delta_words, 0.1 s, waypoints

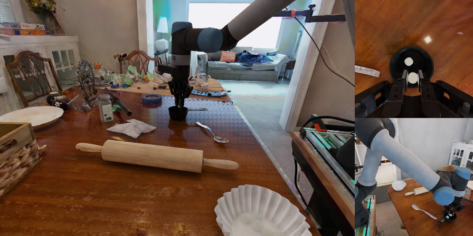R 16 257 759, 0 100 1, -67 0 74, 17. Camera 329, 1 40 92, 100 -3 0

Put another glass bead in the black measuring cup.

R down 34 near 2 tipaway 0 close 17
